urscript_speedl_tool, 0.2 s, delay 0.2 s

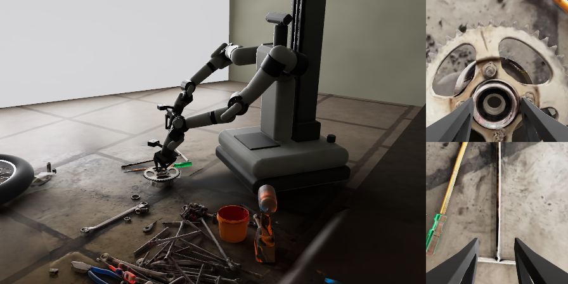R -233 712 2158, -42 88 -23, -51 -2 86, 35. L -242 813 1862, -32 92 25, 59 -1 81, 47. Camera 887, 0 34 94, 100 0 0

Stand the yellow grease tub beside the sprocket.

speedl(in_tool([0.000, 0.000, 0.000, 0.00, 0.00, 0.00]), a=5) # right
rq_move(152) # right
speedl(in_tool([0.039, 0.010, -0.095, 0.01, 0.01, 0.01]), a=5) # left
rq_move(120) # left
